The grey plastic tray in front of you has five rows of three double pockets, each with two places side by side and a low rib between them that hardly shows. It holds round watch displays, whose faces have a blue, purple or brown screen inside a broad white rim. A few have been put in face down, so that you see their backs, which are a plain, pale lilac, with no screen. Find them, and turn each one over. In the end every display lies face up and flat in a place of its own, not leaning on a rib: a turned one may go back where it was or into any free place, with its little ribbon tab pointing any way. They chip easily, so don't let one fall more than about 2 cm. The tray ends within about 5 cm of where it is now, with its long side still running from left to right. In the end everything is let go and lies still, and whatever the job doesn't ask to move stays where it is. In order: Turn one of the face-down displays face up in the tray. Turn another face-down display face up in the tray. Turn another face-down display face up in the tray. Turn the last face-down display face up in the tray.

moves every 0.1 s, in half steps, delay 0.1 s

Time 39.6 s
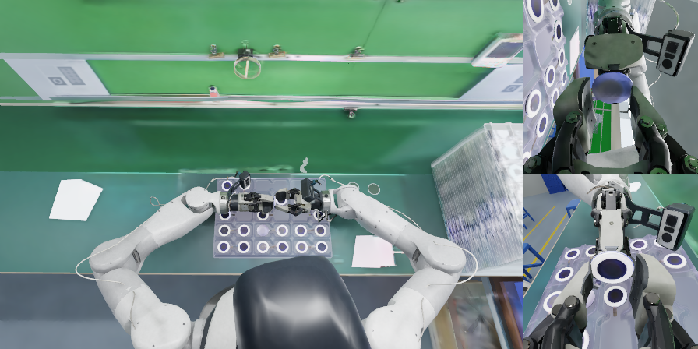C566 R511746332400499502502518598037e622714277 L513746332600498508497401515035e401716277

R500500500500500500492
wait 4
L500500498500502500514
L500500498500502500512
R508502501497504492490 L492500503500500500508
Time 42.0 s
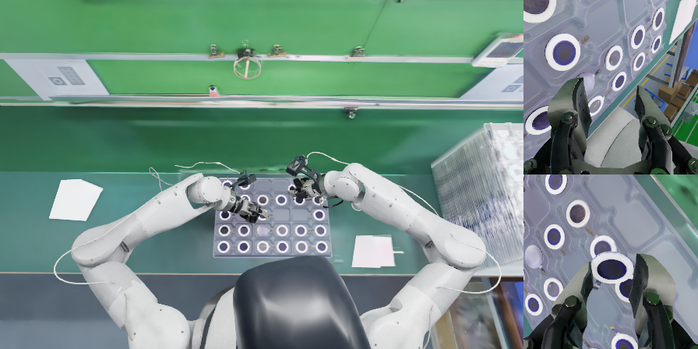C566 R529760350445581520563525573036e619693284 L504759320569572492569431477046e399697284

R517518524487514469490e459494536 L498518482513514533500
R514518523487516469490 L498518482514514535500
R515518525487516467490 L498518482514514535500
R517522524485514467490 L500518482513514533500
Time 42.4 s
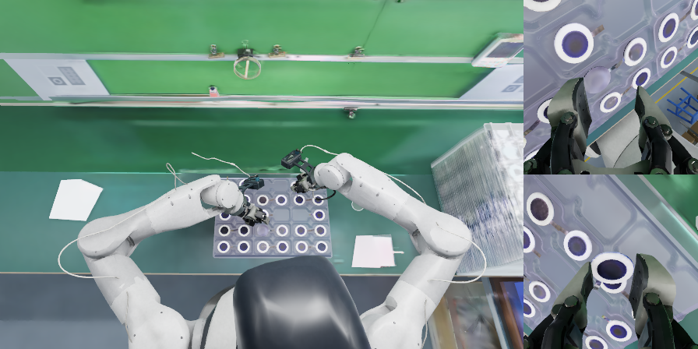C566 R533764354467593516576516563036e609690291 L503763317549587494580453464046e406692290

R516524522485514467490 L500518484513514533500
R516524520487514469490 L499518486511514533500
R512522517489512473490 L499516488511512529500
R509518513492510479490 L497512492508508521500
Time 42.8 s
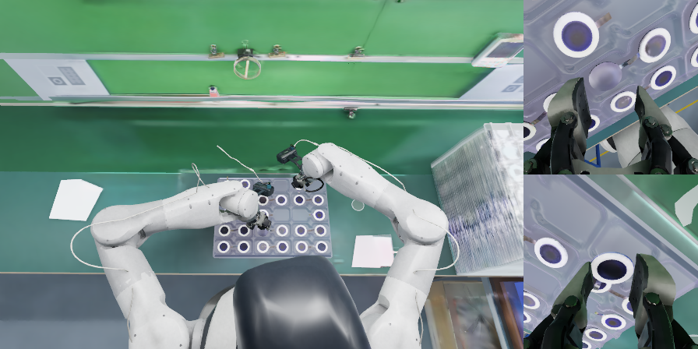C566 R535768357486599509583506556036e599689297 L503767314531595498585472455046e413688295

R507516507492508485490 L497512494508508519500
R504514504495506488490 L498512496508506519500
R502512502495506490490 L500512496506506518500
R502512500495504490490 L496510500506506516500
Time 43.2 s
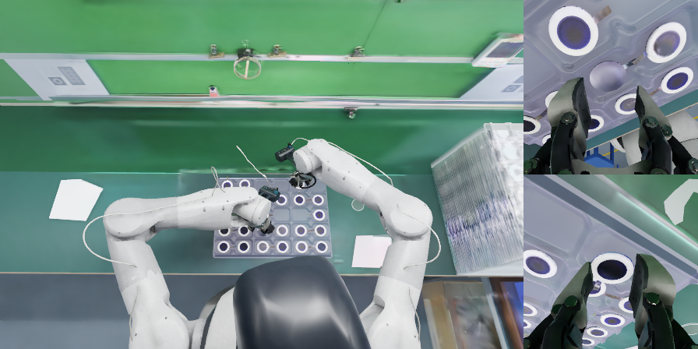C566 R536771358495600506586501551036e592688300 L503770312518598501585485449046e420685299

R502508500497502494490 L496510502506504518500
R502504500e488484501 L496510502508504517500
Re492482501 L498510504507504513500
R504498504 L496506504503502508500
